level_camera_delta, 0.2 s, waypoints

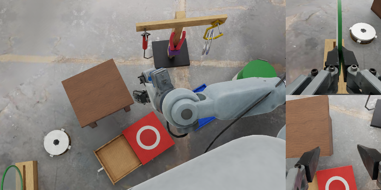R -1 909 251, -32 86 40, 89 12 44, 59. L -458 1004 -137, -10 51 86, 99 -2 12, 5. Camera 1200, 0 97 24, 100 0 0

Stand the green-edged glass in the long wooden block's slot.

R500500500500500500501 L494507501501499501495
